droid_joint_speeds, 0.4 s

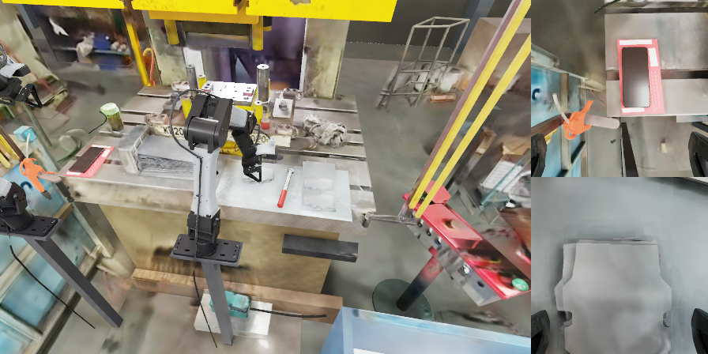R joints -8 110 72 -47 21 73, 350 -417 39, 4 -36 -93, -99 -14 1, 98. L joints 13 78 98 -85 6 12, 274 354 300, 43 -1 -90, -1 -100 1, 98. Camera -450 -548 770, 72 9 -69, 14 -99 1

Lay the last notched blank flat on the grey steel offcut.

[-0.04, 0.01, -0.03, 0.04, -0.01, 0.00, 0.00, 0.00, 0.00, 0.00, 0.00, 0.00, 0.00, 0.00]
